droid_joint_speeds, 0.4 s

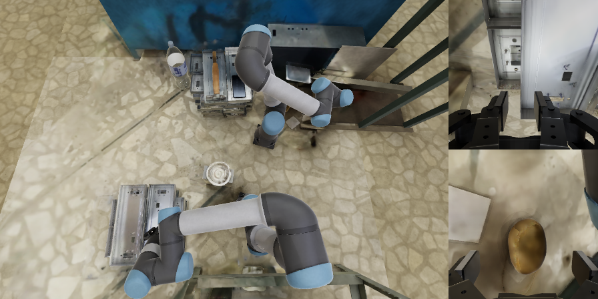R joints 0 -117 139 -83 -80 106, -138 -409 153, 47 -17 -86, 82 -26 50, 85. L joints -154 -97 113 -101 -120 -80, 361 420 277, 15 -47 -87, 95 30 0, 26. Camera 135 272 1173, 8 -28 -96, -96 -28 0

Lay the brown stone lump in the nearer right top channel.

[0.32, -0.04, 0.42, -0.71, 0.20, 0.18, 0.00, 0.00, 0.00, 0.00, 0.00, 0.00, 0.00, 0.69]
